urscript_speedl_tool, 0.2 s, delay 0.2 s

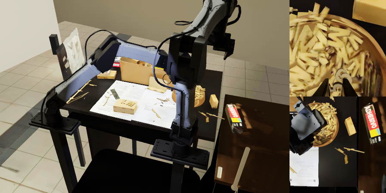R 261 406 866, 10 91 40, 95 2 -30, 93. L 214 656 976, 57 81 16, 28 -1 -96, 15. Camera 712, 0 57 82, 100 0 0

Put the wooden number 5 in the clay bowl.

speedl(in_tool([0.002, -0.001, 0.002, -0.01, -0.02, 0.00]), a=5) # right
rq_move(10) # right
speedl(in_tool([-0.007, 0.001, 0.030, 0.00, 0.00, 0.00]), a=5) # left
rq_move(227) # left
